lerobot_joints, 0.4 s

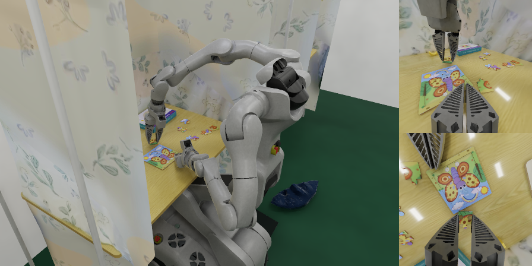R joints 14 -6 -129 -63 14 8 52, 606 7 44, 17 6 -98, 48 86 14, 38. L joints 112 28 22 -134 -14 36 5, 439 9 20, 75 -44 -49, -51 -86 0, 4. Camera -419 1022 1061, 48 -67 -56, -81 -58 0
{"right_j1.pos": 13.6, "right_j2.pos": -5.9, "right_j3.pos": -128.8, "right_j4.pos": -62.6, "right_j5.pos": 14.3, "right_j6.pos": 8.2, "right_j7.pos": 51.7, "right_grip.pos": 32, "left_j1.pos": 112.5, "left_j2.pos": 27.8, "left_j3.pos": 22.0, "left_j4.pos": -134.4, "left_j5.pos": -14.4, "left_j6.pos": 36.5, "left_j7.pos": 5.4, "left_grip.pos": 3}

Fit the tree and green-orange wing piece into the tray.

{"right_j1.pos": 8.5, "right_j2.pos": -0.4, "right_j3.pos": -120.4, "right_j4.pos": -59.9, "right_j5.pos": 19.2, "right_j6.pos": -16.2, "right_j7.pos": 54.2, "right_grip.pos": 29, "left_j1.pos": 112.5, "left_j2.pos": 27.8, "left_j3.pos": 22.0, "left_j4.pos": -134.4, "left_j5.pos": -14.4, "left_j6.pos": 36.5, "left_j7.pos": 5.4, "left_grip.pos": 4}
